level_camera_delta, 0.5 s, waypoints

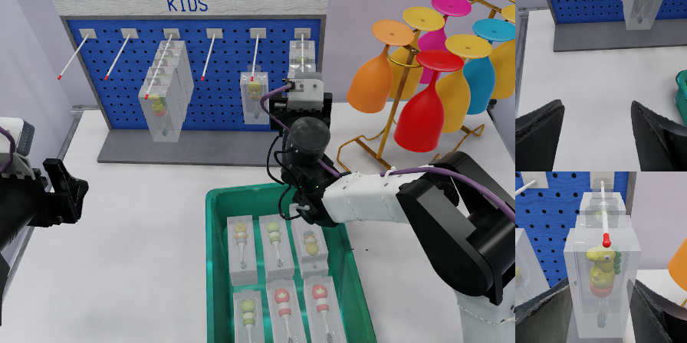R 59 513 614, 9 -19 98, 100 0 -9, 48. L -322 477 396, 12 25 96, 99 -1 -13, 66. Camera 751, -3 76 65, 100 4 0

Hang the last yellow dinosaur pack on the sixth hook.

R503500519500500500487 L500500500500500500499
